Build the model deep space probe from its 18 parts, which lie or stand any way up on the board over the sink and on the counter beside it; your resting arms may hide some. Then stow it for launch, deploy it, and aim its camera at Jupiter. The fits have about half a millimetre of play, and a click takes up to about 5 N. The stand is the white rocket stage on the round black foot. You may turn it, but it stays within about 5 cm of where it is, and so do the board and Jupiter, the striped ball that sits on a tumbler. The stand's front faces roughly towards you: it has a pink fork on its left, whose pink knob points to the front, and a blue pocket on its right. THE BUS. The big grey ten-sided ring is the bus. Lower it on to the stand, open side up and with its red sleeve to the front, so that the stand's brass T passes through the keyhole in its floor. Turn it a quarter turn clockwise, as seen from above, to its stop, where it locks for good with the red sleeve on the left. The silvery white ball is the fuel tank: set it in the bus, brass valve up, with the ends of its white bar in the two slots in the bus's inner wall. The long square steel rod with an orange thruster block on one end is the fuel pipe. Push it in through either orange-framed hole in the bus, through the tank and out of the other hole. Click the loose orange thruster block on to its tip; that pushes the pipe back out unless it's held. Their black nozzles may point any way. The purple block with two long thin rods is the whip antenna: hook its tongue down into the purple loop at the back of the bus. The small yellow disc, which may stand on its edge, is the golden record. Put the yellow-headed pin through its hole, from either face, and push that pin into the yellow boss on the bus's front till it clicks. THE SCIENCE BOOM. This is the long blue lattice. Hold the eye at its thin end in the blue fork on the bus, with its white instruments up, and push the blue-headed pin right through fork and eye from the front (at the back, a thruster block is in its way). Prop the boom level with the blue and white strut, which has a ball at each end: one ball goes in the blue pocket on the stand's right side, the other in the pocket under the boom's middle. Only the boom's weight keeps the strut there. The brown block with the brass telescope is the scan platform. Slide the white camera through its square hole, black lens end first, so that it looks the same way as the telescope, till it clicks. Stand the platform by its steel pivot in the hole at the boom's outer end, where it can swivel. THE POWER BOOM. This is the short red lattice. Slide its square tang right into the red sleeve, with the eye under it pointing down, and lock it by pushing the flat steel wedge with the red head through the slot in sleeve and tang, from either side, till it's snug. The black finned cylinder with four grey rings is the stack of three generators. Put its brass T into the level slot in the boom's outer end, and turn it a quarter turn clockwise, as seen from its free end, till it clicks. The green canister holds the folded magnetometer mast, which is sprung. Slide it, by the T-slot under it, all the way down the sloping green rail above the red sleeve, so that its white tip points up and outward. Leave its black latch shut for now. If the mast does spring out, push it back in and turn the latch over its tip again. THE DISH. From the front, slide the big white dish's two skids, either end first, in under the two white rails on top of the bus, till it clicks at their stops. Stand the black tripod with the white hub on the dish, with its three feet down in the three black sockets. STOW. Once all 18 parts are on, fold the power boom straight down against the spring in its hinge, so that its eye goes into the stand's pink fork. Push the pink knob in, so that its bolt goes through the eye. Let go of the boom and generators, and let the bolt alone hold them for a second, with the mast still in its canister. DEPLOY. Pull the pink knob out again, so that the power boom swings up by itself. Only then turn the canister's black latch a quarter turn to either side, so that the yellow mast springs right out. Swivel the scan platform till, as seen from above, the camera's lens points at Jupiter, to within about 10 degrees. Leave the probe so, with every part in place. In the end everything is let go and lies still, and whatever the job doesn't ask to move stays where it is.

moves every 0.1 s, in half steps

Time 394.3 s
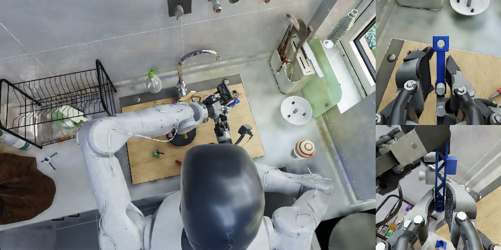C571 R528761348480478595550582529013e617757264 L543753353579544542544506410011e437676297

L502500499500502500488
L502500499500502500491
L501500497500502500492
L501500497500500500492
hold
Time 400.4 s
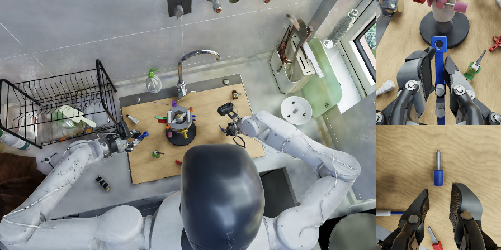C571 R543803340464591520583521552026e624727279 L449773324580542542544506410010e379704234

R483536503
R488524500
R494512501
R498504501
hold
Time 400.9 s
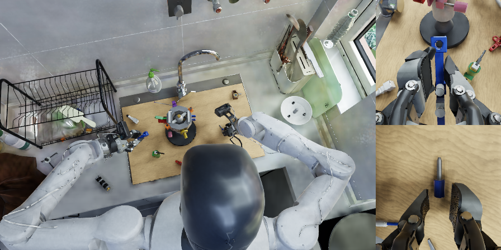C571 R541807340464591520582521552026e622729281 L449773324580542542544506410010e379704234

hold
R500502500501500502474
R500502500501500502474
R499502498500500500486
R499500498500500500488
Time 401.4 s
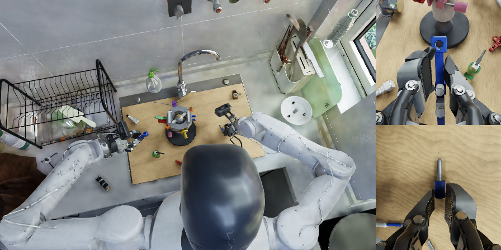C571 R541808340463591520582521553012e622729280 L449773324580542542544506410010e379704234

R501500497500500500488
R501500497498500501488
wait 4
R500488500
R500474500
R499456503
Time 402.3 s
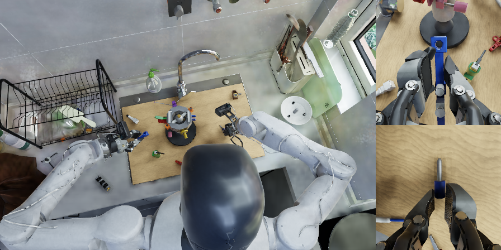C571 R541806340463591519582522552012e622728280 L449773324580542542544506410010e379704234

R498446504
R498462504
R498484504
hold
hold
R492482491498504513490
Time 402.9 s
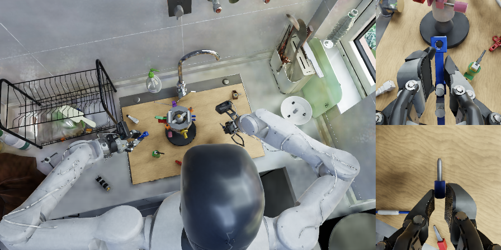C571 R540798340461590519582524552012e624726279 L449773324580542542544506410010e379704234

R483464484496506524490
R479446478494510536490
R473436472493512546490
R477432470495512550490
R477432470494514551490
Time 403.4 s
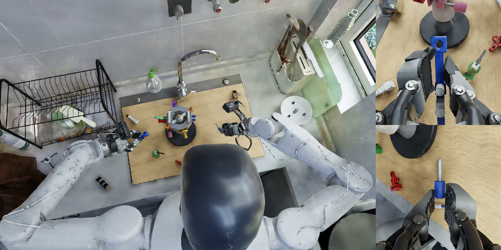C571 R533783333432570520570557543012e632727268 L449773324580542542544506410010e379704234

R477432467491514550490
R476434465491512550490
R475434466493512549490
R474438469490514548490
R470452474488512550490
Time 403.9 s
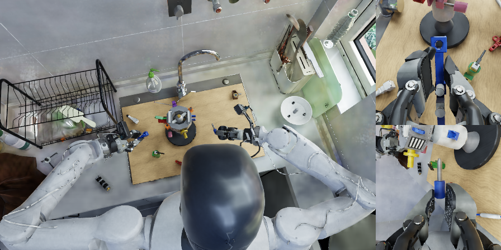C571 R526766326410537524544584532012e637728257 L449773324580542542544506410010e379704234

R469468479488512550490
R465488489483514548490
R460502492480512548490
R457510496480510548490e472564508
R457514498480512548490e464574510
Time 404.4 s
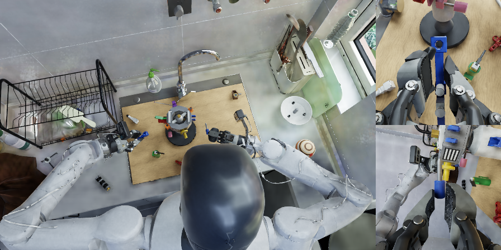C571 R516760324406495534500599516012e634738256 L449773324580542542544506410010e379704234

R456512501479512550490
R452510499479512550490
R453512501480512548490
R454512498480510548490
R461512498483508541490
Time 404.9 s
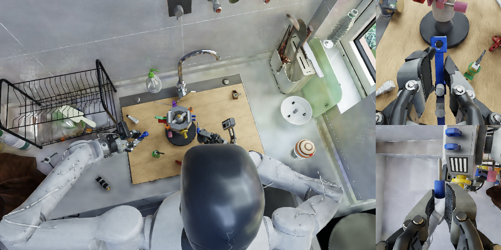C571 R506760326420462547459591503012e622756259 L449773324580542542544506410010e379704234

R466510498487506532490
R480506498493504516490
R492504498e485518488
Re495510489
hold
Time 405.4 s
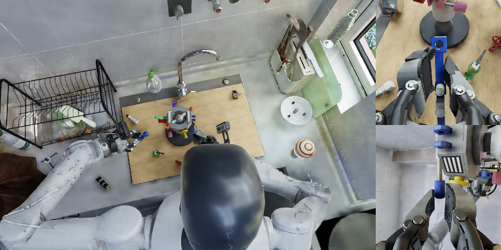C571 R503761326426457551449586500012e616762257 L449773324580542542544506410010e379703234

hold
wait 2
L500482500
L500466500
L507446503501500502492
L513442502
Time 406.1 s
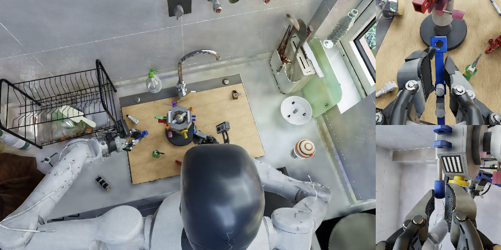C571 R503761326426457551449586500012e615762257 L449766324580544541544505410010e379702232

L531442500503504505492
L546450498504506510492e501478502
L566456497505510511492e501486513
L576468490502510515492
L588470490499512514492
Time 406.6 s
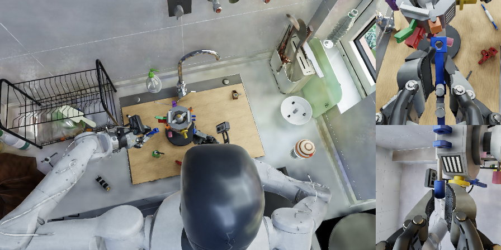C571 R503761326426457551449586500012e615762257 L463757323577552537537511408010e380701235

L592466493501514513492
L589466499503512512492
L584470500503512512492
L584476507500512512492
L587480515498512513492
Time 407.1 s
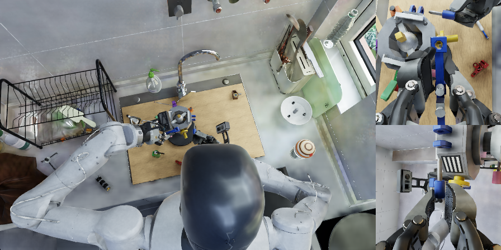C571 R503761326426457551449586500012e615762257 L484752324572563529526514405010e383714253

L590486524495512515492e559592623
L592488528494512513492e580588627
L597488532492512510492
L596494534492512514492
L599496535492512517492
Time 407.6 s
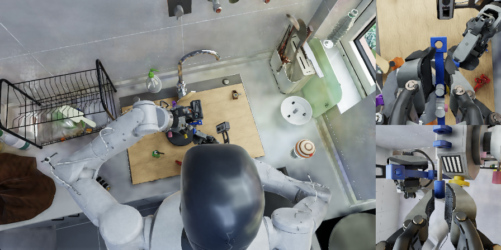C571 R503761326426457551449586500012e615762257 L506751331563575517514510402010e404728282

L599498535490512518492e625506597
L598498536489512516492e630500582
L598500536491512515492
L583506531492508514492
L570510525493508511492
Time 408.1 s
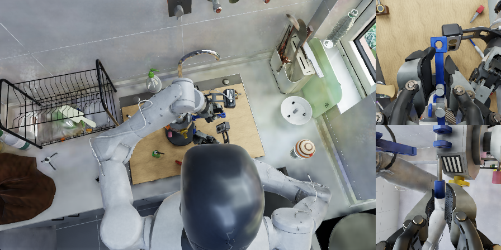C571 R503761326426457551449586500012e615762257 L529753340552585505504504400010e432726300

L544528518495506508492
L525540510
L509552504499502498492
L502556499
L497536499
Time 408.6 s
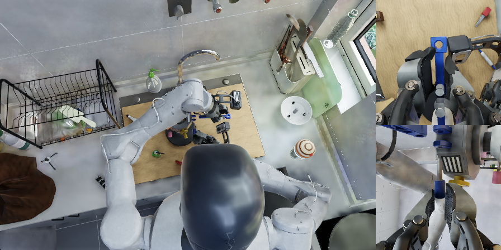C571 R503761326426457551449586500012e615762257 L533763342551586503501503400010e439728301

L499512498e502514496
Le503510498
hold
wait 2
L496500500
L493500500
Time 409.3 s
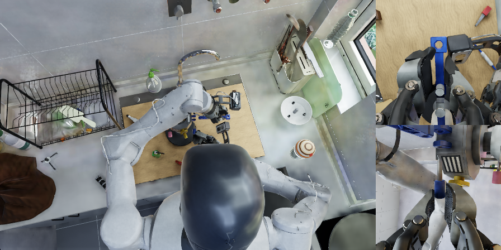C571 R503761326426457551449586500012e615762257 L533764342551586502501502400010e439730300

L491500501
L493500500
L492500498
L493500497
L493498500
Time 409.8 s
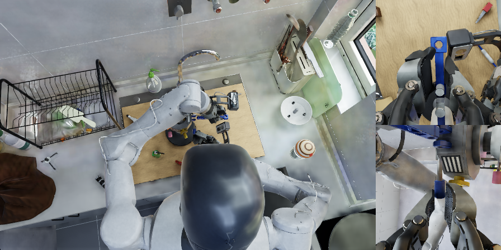C571 R503761326426457551449586500012e615762257 L531764342551586503501503400010e437730300

L493498500
L493498500
L494500499
L493500500
L494500499
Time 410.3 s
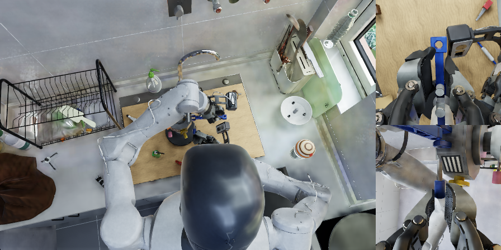C571 R503761326426457551449586500012e615762257 L530764342551586503501503400010e436731300

L494498499
L494498499
L494498499
hold
hold
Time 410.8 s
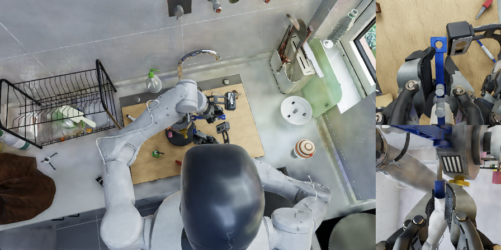C571 R503761326426457551449586500012e615762257 L529764342551586503501503400010e435731299

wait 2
L497500499
L494500499
L493500500
L493500500
L493502500
L493500500
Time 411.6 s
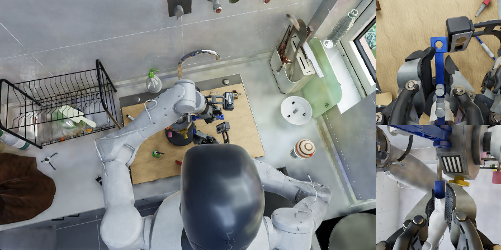C571 R503761326426457551449586500012e615762257 L527764342551586502501502400010e434731299

L496500500
hold
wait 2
R498500508
R498500515
R497496514
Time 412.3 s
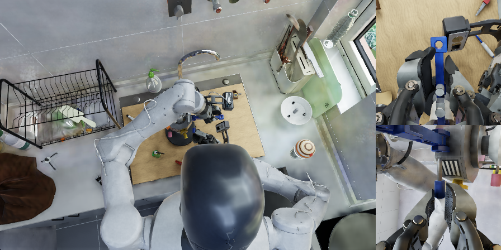C571 R503762327426457551450586500012e615763258 L527764342551586502501502400010e433731299

R499496510
R501498509e493512488
R502498511e492514486
R502500511
R501500509
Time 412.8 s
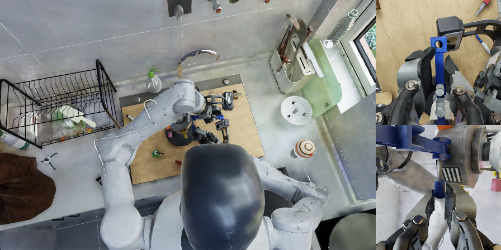C571 R502761329426457551450586500012e613764257 L526764342551586502501502400010e433731299

R499500510
R499498510
R499498510
R500498507e493508493
Re495508491
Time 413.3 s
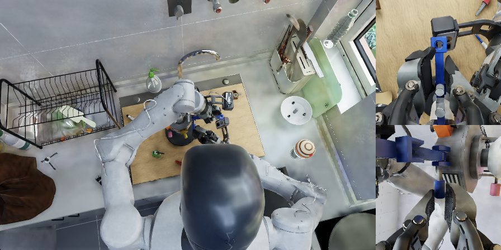C571 R502761331426457551450586500012e612765257 L526764342551586502501502400010e433731299

hold
hold
hold
L500500500502500499509
hold
hold
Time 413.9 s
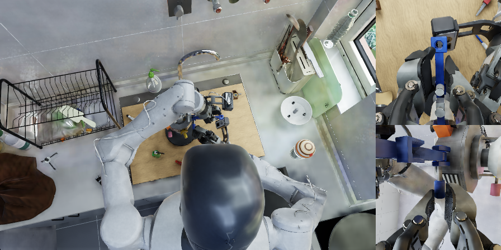C571 R502761331426457551450586500012e612766256 L526764342552586503501503400010e433731299

hold
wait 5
R500498504
R500498512
R499500514
R499500517497500499490
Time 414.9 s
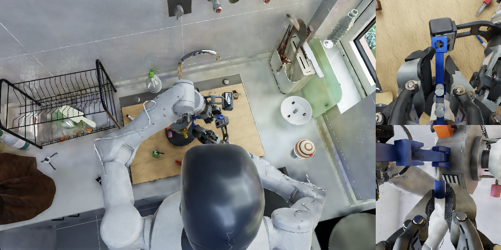C571 R502761332425456550449586500012e612766257 L526764342552585503501503400010e433731299

R501500516
R503500512
R505502511
R505502511
R505502511
R505502511
R505502511
R505502511
R505502511
R506502513
R506502513
R505502511
R506502513
R505502509500500500490
R505502504
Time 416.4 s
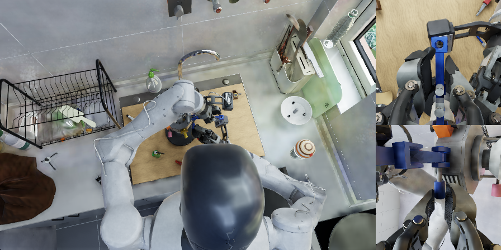C571 R502761332425456549449586499012e611765257 L526764342552585503501503400010e433731299

R505502504502500499490
R505504504504500500490
R505504509
R504502514
R503502517e490510495
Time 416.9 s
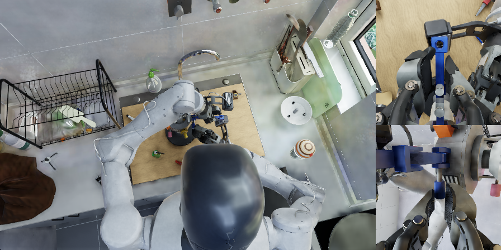C571 R502761332424455547450586501012e611766258 L527764342552585503501503400010e433731299

R504502521e489510493
R504502518
R506502517
R508504516
R508504516
R508504516
R508504516
R508504516
R508504516
R508504516
R508504516
R508504516
R508504516
R508504516
R507502512
R508502509494504499490
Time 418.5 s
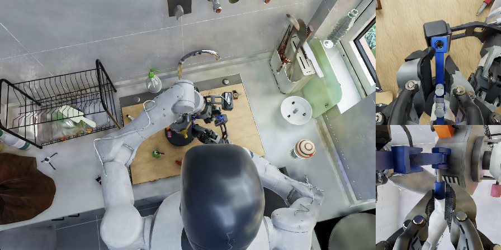C571 R501761332424455546449586501012e610767257 L526764342552586503501503400010e433731299

R508502505493504500490
R508500502493502500490
R507500503492502498490
R506498506490502499490
R506498510493502500490
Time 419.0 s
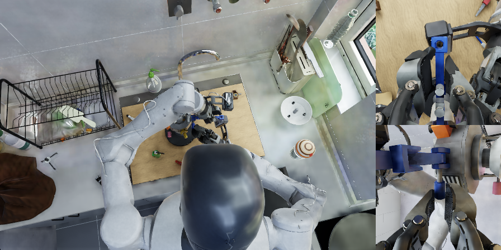C571 R502761332423458549450586495012e611766256 L527764342552585503501503400010e433731299

R507500515
R506502517
R505502520
R505502520
R506502517
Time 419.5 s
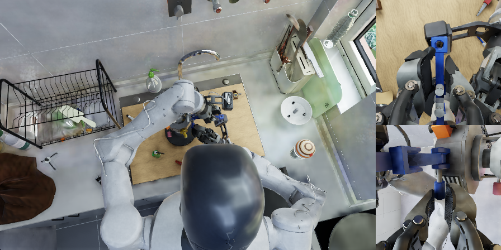C571 R501760332423458548450586495012e611766256 L526764342552585503501503400010e433731299

R508502516
R508502516
R508502516
R508502516
R508502516
R508502516
R508502516
R508502516
R508502516
R508502516
R508502516
R508504514
R508504509500504500490
R508504505503504501490
R508504502
R506504506502506499490
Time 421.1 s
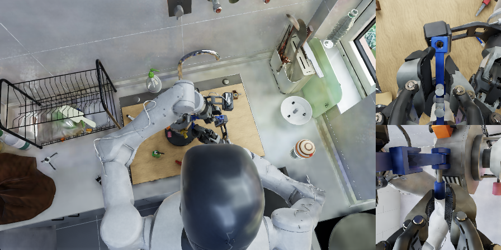C571 R501761332423457548450587497012e611766256 L527764341552585503501503400010e433731299

R502502508502510499490
R502502511500508500490
R504502514
R506502517
R505502520
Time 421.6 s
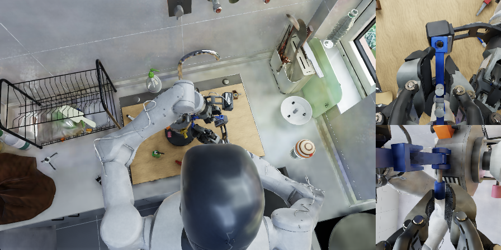C571 R501761332425457549450587500012e610767256 L526764342552586503501503400010e433731299

R505502520
R506504517
R508504516
R508504516
R508504516
R508504516
R508504516
R508504516
R508504516
R508504516
R508504516496504500490
R508504516
R508504516
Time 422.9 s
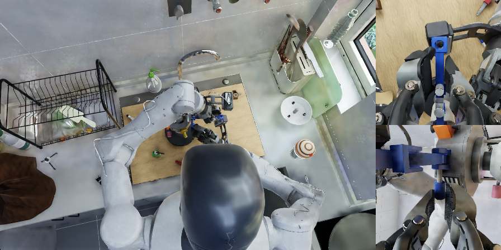C571 R501761332424456549450586499012e610767256 L526764342552586503501503400010e433731299

R508504514
R510504508497500499490
R510504505
R509504504497498499490
R510504505497496499490
R510502508499494498490
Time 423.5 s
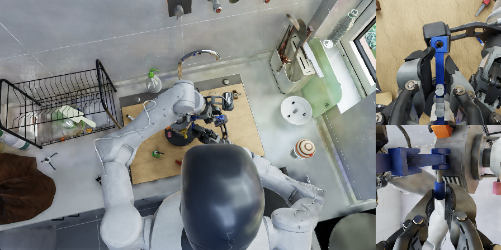C571 R501761332423457546450586496012e611766257 L527764341552585503501503400010e433731299

R510502513
R508502516
R507502519
R506502522
R507502519
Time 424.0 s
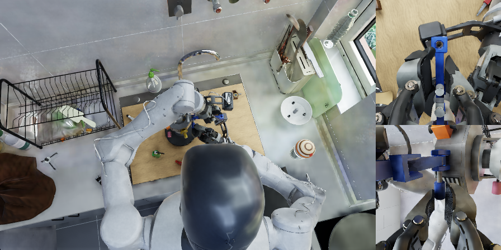C571 R502761332421457544450587496012e611766258 L526764342552585503501503400010e433731299

R508502516
R508502516
R508502516
R507502515
R507502515
R507502515
R507502515
R507502515
R507502515
R507502515
R507502515
R507502515
R506502510
R507502507498508501490
R508502505498510501490
R506504501498508501490
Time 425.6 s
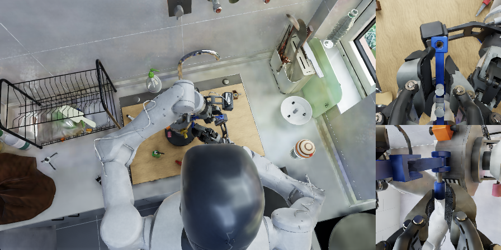C571 R501761333423457547450586497012e610766257 L527764342552585503501503400010e433731299

R506502506500506504490
R507502507500504507490
R506502513
R506502517
R507502515
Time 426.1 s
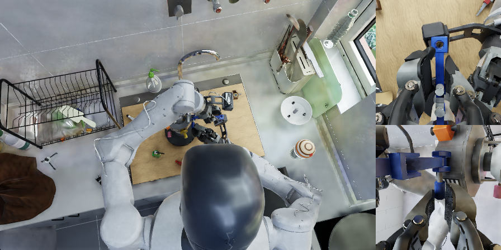C571 R501761333425454547447585498012e609767257 L526764342552585503501503400010e433731299

R506502513
R506502513
R506502513
R506502513
R506502513
R506502513
R506502513
R506502513
R506502513
R506502513
R506502513
R506502513
R508502509498502497490
R508502505
R507502503499502494490
R506504501500502493490
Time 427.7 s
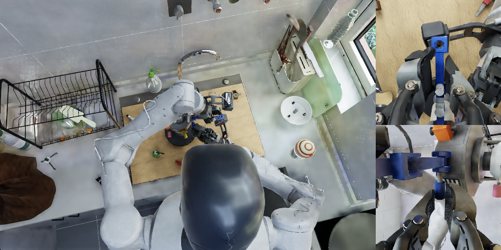C571 R501761333423456547449586498012e610767257 L527764342552585503501503400010e433731299

R508504505500502493490
R505502509500502493490
R506502513
R507502515
R506502513
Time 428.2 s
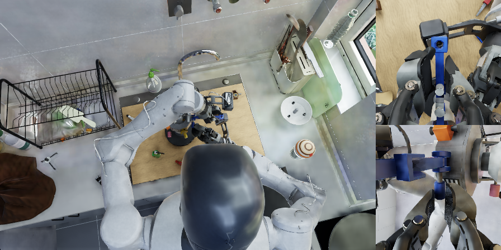C571 R501761333422459546453588498012e611766257 L526764342552585503501503400010e433731299

R506502513
R506502513
R507502512
R507502512
R507502512
R507502512
R506502513
R506502513
R507502512
R507502512
R507502512
R507502512
R506502510
R507502507498502504490
R508502505496502505490
R508502502497504507490
R508502502
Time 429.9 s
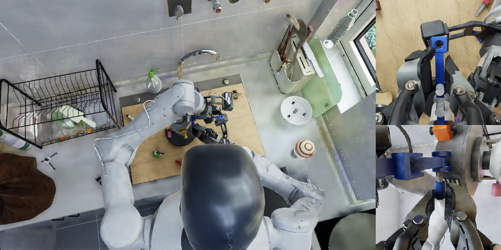C571 R502761332423457547450587498012e611766257 L527764342552585503501503400010e433731299

R508504505
R506502506
R506502506
R506502506
R507502507
R507502507
R506502506
R506502506
R506502506
R506502506
R506502506
R506502506
R505502504499502498514
R505502504499500498509
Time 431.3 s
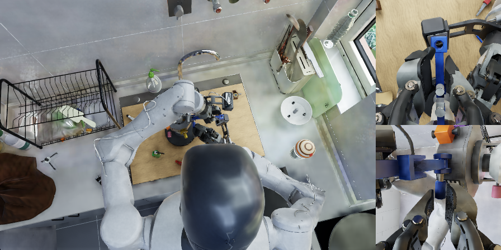C571 R503761333424457549450586498017e611766257 L526764342552585503501503400010e433731299

R500502500500498500506
R491502494
R491500494
R493498493
R493500493
R493500493
R493498493
R491500494
R491500494
R493500493
R493498493
R493498493
R493498493
R493500493
R491500494
R493500493
R494500494
R494500494
R506508487
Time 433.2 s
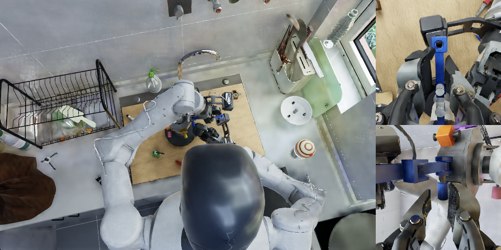C571 R503761334424457549449586498021e611766257 L526764342552585503501503400010e433731299

R520516478
R533524473
R538526470
R522518479
R504510491
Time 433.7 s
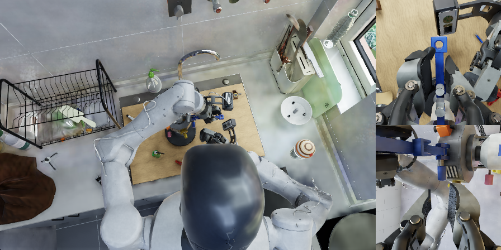C571 R511765329424457548450586498021e616764252 L526764342552585503501503400010e433731299

R496500493
R497500495
R495500496
R495500496
R495500496
R495500496
R495500496
R495500496
R497500495
R498500497
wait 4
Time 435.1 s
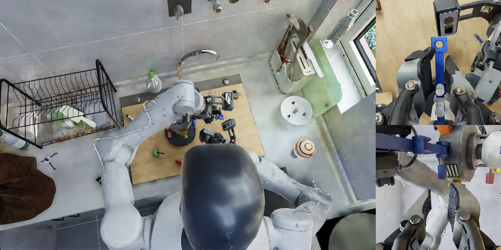C571 R510765329424457548449586498021e616765252 L526764342552585503501503400010e433731299

R489496497496508498479
R479492496492518498479
R470482490487524501490
R465480489485526502500
R466478486486522504500
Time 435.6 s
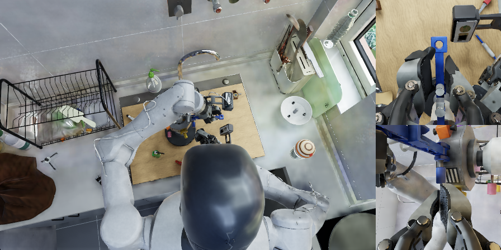C571 R505762329434463565451587500000e614767248 L526764342552585503501503400010e433731299

R470482490488520503500
R483490492492510502500
R491494494e490510487
Re495506491
hold
